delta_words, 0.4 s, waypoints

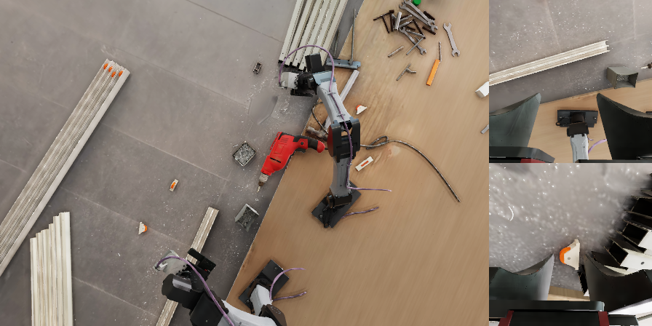R 245 1444 387, -34 93 15, 5 -14 99, 47. L -170 1136 -293, -37 88 31, 65 0 76, 87. Camera 1449, 0 100 4, 100 0 0

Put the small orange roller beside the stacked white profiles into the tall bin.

R down 1 near 2 tipaway 0 close 3 L right 0
